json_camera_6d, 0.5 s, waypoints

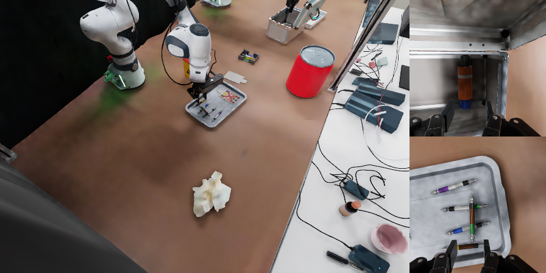R -18 -187 1072, 1 56 83, -79 51 -34, 40. L 523 -779 1364, -15 68 72, -67 46 -58, 45. Camera 868, 0 -56 -83
{"right": {"position": [-0.018, -0.187, 1.072], "rotation": [0.613, 0.655, -0.442, -0.790, 0.512, -0.337], "gripper": 0.040}, "left": {"position": [0.523, -0.779, 1.364], "rotation": [0.727, 0.567, -0.387, -0.670, 0.462, -0.581], "gripper": 0.045}}

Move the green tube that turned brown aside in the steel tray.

{"right": {"position": [0.002, -0.140, 1.095], "rotation": [0.612, 0.656, -0.443, -0.791, 0.511, -0.336], "gripper": 0.024}, "left": {"position": [0.524, -0.779, 1.364], "rotation": [0.727, 0.567, -0.387, -0.670, 0.462, -0.581], "gripper": 0.046}}
